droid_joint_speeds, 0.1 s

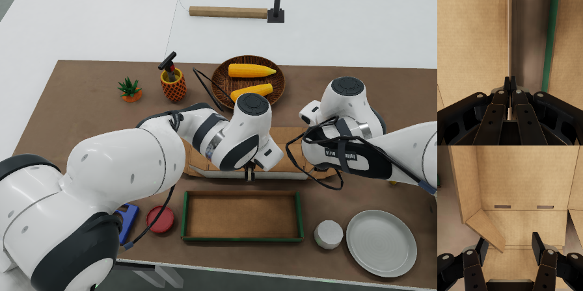R joints 23 10 -4 -127 -2 138 -69, 508 -186 46, -1 -1 -100, 100 5 -1, 60. L joints -44 13 1 -121 0 135 47, 450 22 56, 4 1 -100, -100 -4 -4, 4. Camera -4 16 949, 52 10 -85, 10 -99 -6

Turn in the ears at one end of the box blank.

[-0.20, 0.34, -0.02, 0.96, 0.23, -1.12, -0.34, 0.32, 0.00, 0.00, 0.00, 0.00, 0.00, 0.00, 0.00, 1.00]
